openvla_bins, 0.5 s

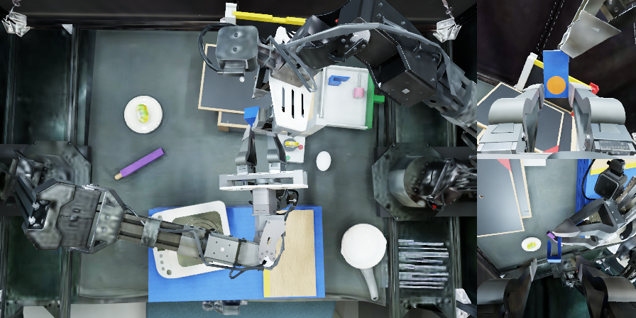R 31 -78 508, -44 28 86, -6 94 -34, 51. L 38 -56 551, -1 -98 19, 91 -9 -40, 25. Camera 848, 2 -8 -100

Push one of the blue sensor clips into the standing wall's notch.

123 131 136 128 128 128 205 128 128 128 128 128 128 0
